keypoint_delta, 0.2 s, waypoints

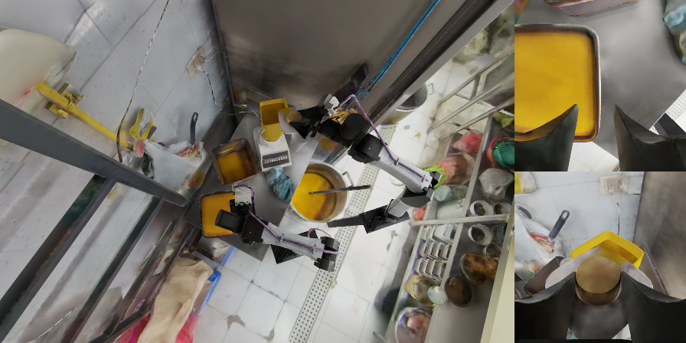R 133 729 393, -84 3 55, 55 7 83, 52. L -65 958 98, -14 80 59, 99 6 15, 41. Camera 1156, -1 96 26, 100 1 0

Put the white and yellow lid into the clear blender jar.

R510507503524504536480496468 L503505499495507493487501491
